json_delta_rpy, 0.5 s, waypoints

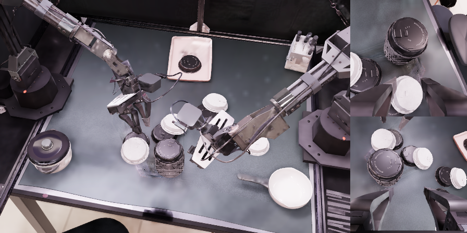R -153 -76 128, 41 46 -79, 90 -37 25, 54. L -124 80 117, -42 -44 -79, -90 34 28, 32. Camera -718 -121 982, 59 11 -80, 18 -98 0

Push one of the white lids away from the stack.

{"right": {"position": {"x": 92.6, "y": -32.6, "z": -30.2}, "rotation": {"roll": -5.8, "pitch": 15.6, "yaw": -39.0}}, "left": {"position": {"x": 17.9, "y": 28.3, "z": -16.0}, "rotation": {"roll": 4.4, "pitch": -16.9, "yaw": -28.2}}}
